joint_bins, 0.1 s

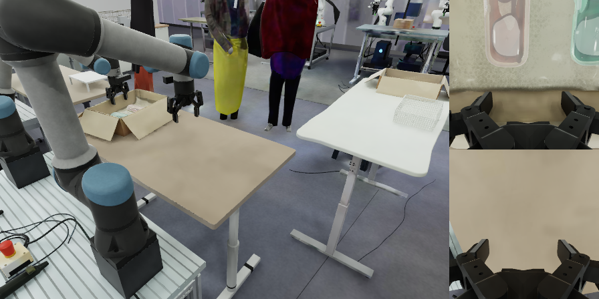R joints -178 -94 116 -112 -90 -74, 429 -262 209, 0 0 -100, 97 -24 0, 85. L joints -192 -70 111 -132 -90 68, 558 428 73, 0 -1 -100, -99 -17 0, 85. Camera -257 -999 664, 67 53 -52, 62 -78 0

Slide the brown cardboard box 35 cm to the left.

128 128 128 128 128 128 254 130 128 127 128 128 130 255
